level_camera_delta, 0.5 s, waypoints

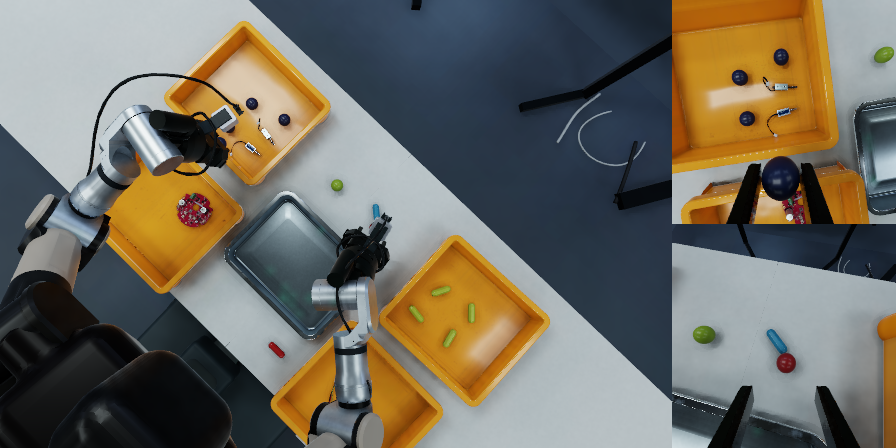R 87 1088 19, 28 83 48, 86 1 -52, 55. L -280 1023 243, 28 94 20, 58 0 -81, 33. Camera 1190, 0 100 5, 100 0 0

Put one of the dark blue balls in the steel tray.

R500499506500499498500 L584571358501505506489
